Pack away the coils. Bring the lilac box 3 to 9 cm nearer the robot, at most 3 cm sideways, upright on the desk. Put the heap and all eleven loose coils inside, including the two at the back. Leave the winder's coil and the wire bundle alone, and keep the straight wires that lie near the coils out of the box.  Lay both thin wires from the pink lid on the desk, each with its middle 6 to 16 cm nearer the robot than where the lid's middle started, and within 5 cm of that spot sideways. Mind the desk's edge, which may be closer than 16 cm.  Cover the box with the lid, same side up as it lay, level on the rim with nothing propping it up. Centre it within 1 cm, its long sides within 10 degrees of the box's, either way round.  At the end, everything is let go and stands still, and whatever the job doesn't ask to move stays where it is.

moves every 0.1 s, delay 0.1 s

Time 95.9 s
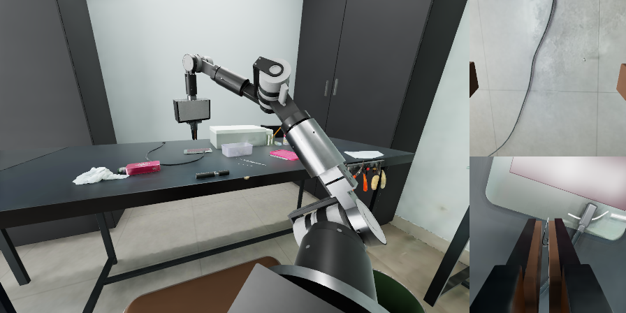C517 R472533435500598518582490557003e540491387 L346576202475596513594521525074e354530114 E444517

R624515499483496491500e590499512
R578514494488497495500e559504507
R529506497495499499500e523503502
R504501500
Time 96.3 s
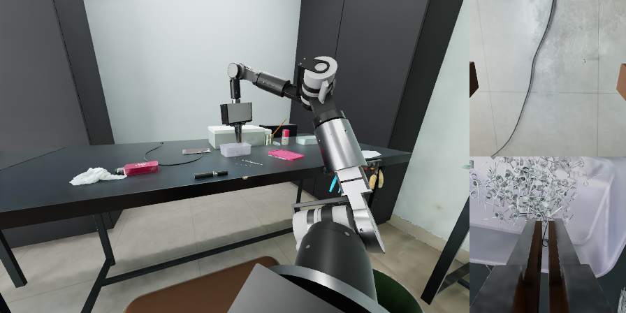C517 R507538434508600500579494561003e567490391 L346576202475596513594521525074e354530114 E444517

hold
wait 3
R500506500
R500511500
R501511500
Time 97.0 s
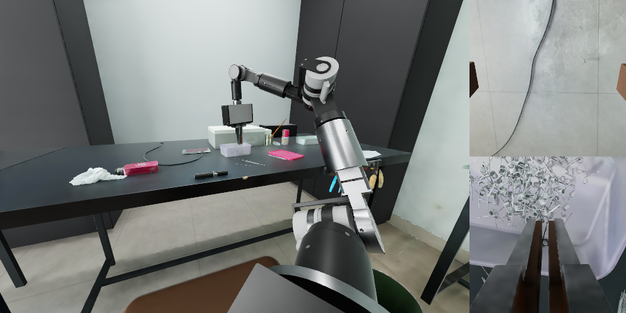C517 R507540434508600500578494562003e569490392 L346576202475596513594521525074e354530114 E444517

R501510500
R500509500
R500507500
R501503500500500500509
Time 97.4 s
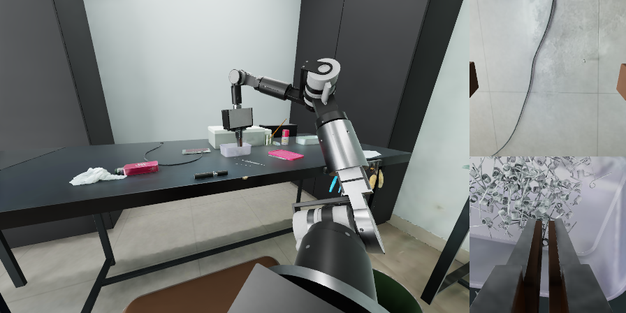C517 R507544434508600500578494562003e570491392 L346576202475596513594521525074e354530114 E444517

R501500500500500500509
hold
hold
hold
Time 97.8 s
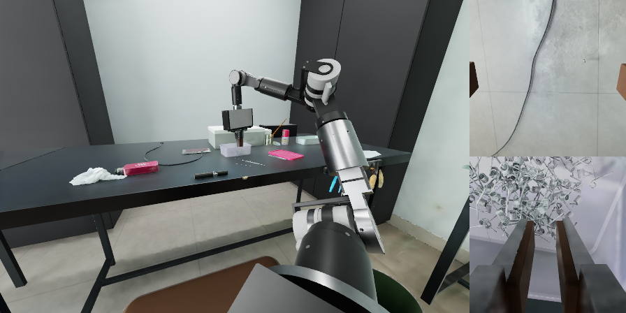C517 R507544434508600500578494562011e570491392 L346576202475596513594521525074e354530114 E444517

hold
R500492500
R500483500
R503484500500500500511
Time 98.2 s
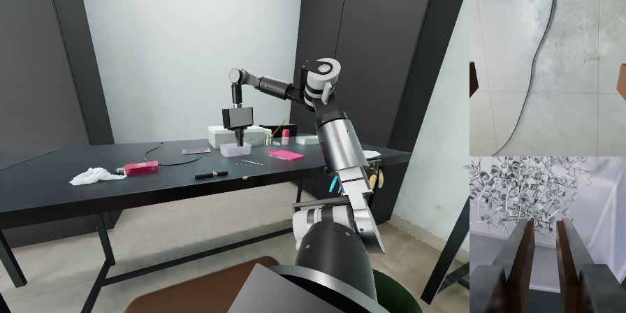C517 R508540434508600500578494562011e570490392 L346576202475596513594521525074e354530114 E444517

R507487500500500500511
R505493500
R501498500
hold
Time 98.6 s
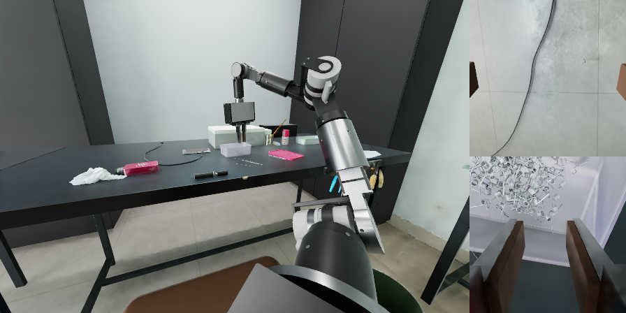C517 R509537434508600500578494562022e571490391 L346576202475596513594521525074e354530114 E444517

hold
R509498500e509499498
R533493502501499501500e529499494
R560490503502497502500e554501489
R578492500502496503500e570507485
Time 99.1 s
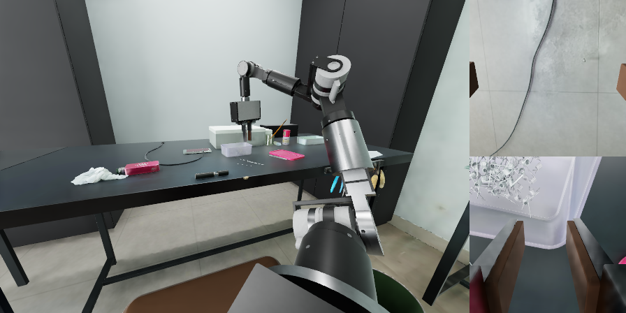C517 R523535434507600502577494564022e583491388 L346576201475596513594521526074e354530114 E444517

R586500497500495503500e577516483
R581509494499494504500e573524485
R568516492499493504500e565529487
R551518492498494503500e550528491
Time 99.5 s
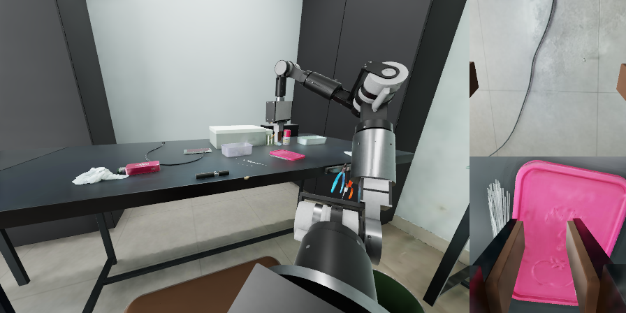C517 R558538432502600501571497571022e610498382 L346576202475596513594521525074e354530114 E444517

R529512495499496503500e528518495
R511505498e512508497
hold
hold
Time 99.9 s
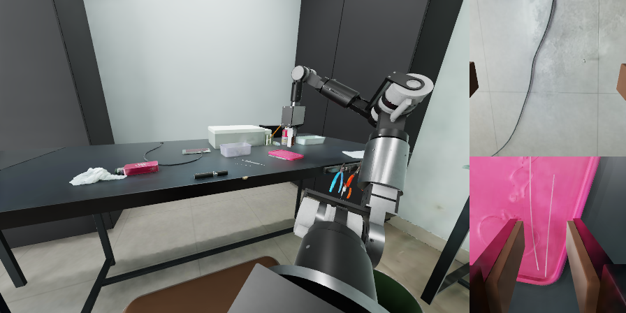C517 R565541430500600501568500573022e621504380 L346576202475596513594521525074e354530114 E444517

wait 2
R499506499500501500500
R498512498
R499512498500501499500
R499510499
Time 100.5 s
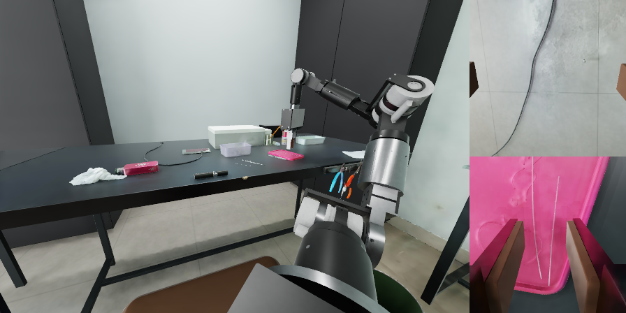C517 R565545430500600501569499572022e622505380 L346576202475596513594521525074e354530114 E444517

R499509499500501500500
R500507499
R500507499
R500507500
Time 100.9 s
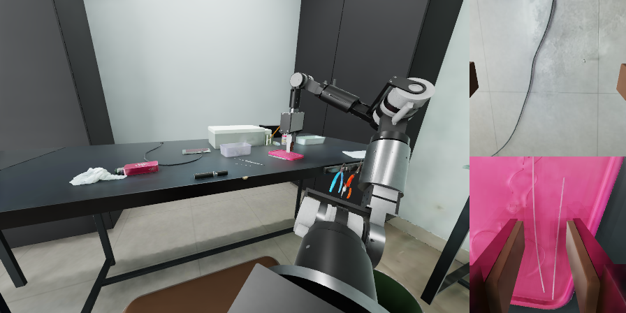C517 R565548429500600501569499572022e623507380 L346576202475596513594521525074e354530114 E444517

R500505500
R500504500
R500504500
R500502500500501500478
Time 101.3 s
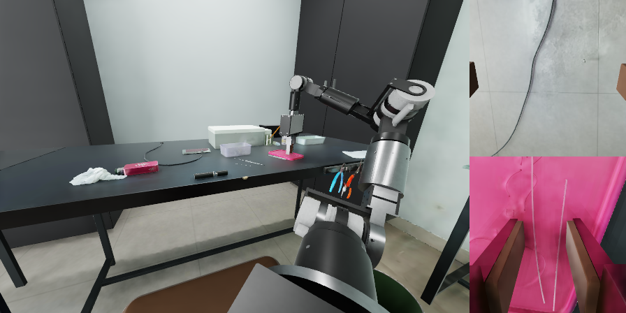C517 R565550429500600501569499572022e624508381 L346576202475596513594521525074e354530114 E444517

R500500500500501500478
hold
hold
hold
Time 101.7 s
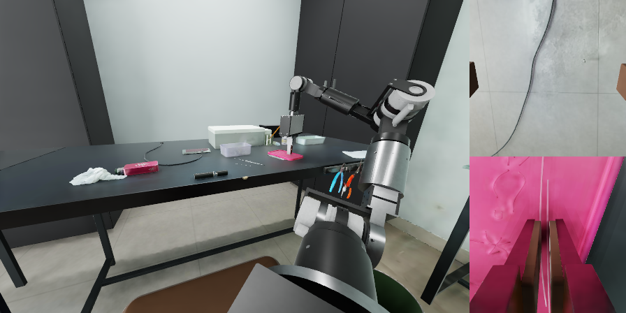C517 R565550430500600501570499571004e624507381 L346576202475596513594521525074e354530114 E444517

R500496500
R500492500
R500488496
R499486492
R499492495
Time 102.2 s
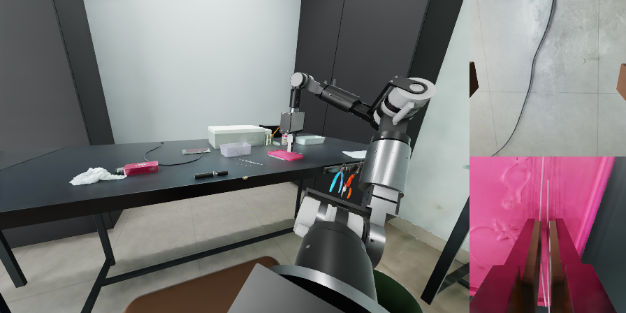C517 R565546428500600501570499571004e623506380 L346576202475596513594521525074e354530114 E444517

hold
hold
hold
R498500492499498501497e503501499
R494501473499494501497e509504493
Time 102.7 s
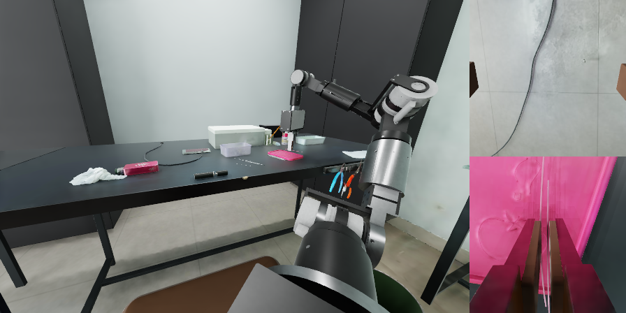C517 R564545426500600500569500572004e624506378 L346576202475596513594521525074e354530114 E444517

R493503453500490501497e516507488
R496504443500488500497e519509485
R500505448501489499497e517509486
R501505467501493499497e512507491
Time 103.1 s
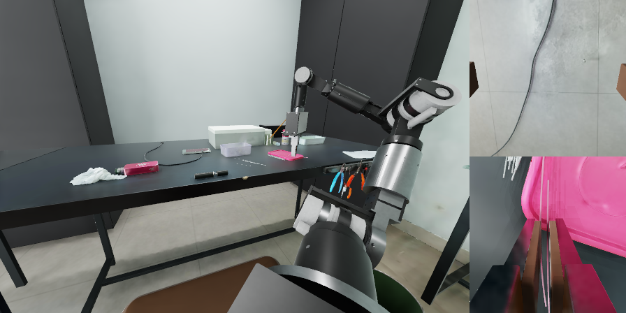C517 R562547404500600500557500582004e629508374 L346576202475596513594521525074e354530114 E444517

R501503487e505503496
R501500498
hold
hold
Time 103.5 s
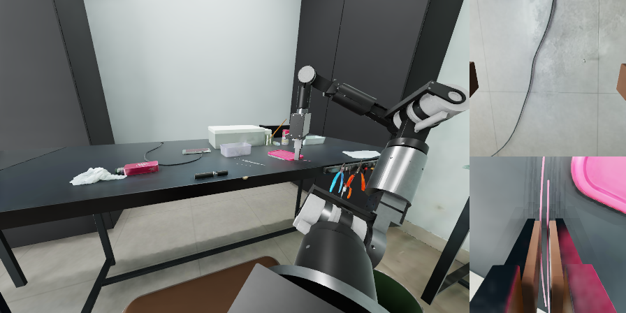C517 R562547401500600500555500584004e631510373 L346576202475596513594521525074e354530114 E444517

hold
R500504500
R500508500
R500508500
R500506500
R500504500
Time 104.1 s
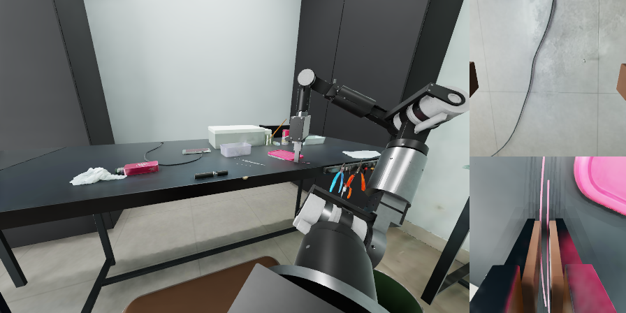C517 R562550401500600500555500584004e632511373 L346576202475596513594521525074e354530114 E444517

R500502500500500500514
R500501500500500500509
hold
hold
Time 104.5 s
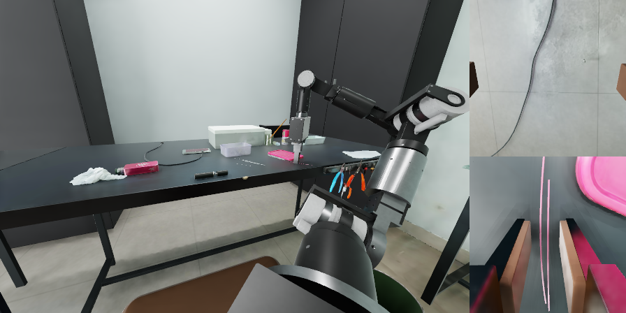C517 R562551401500600500555500584014e632511373 L346576202475596513594521525074e354530114 E444517

hold
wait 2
R500496500
R500492500
R501487505500500500509
